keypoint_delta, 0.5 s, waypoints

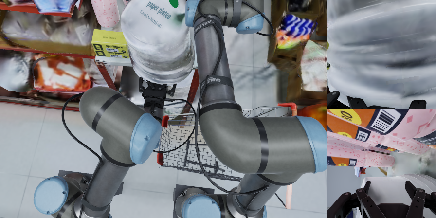R 20 673 600, -83 52 20, 55 83 10, 81. L -14 904 437, 14 6 99, 99 0 -14, 88. Camera 893, 0 96 29, 100 0 0

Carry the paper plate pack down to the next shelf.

R480475498498502498511507506 L500500500500500500500500500
